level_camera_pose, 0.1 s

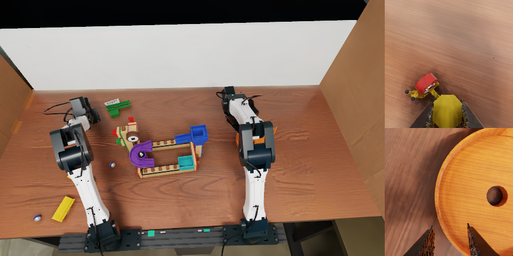R 227 884 611, 41 90 18, 50 -5 -87, 30. L -511 934 704, -26 70 66, 93 0 37, 22. Camera 964, 0 83 56, 100 0 0
R557721403541590518550495413030 L372733426474570566593500537022

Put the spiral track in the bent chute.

R559722407541589522549499413030 L372733426474570566593500537000
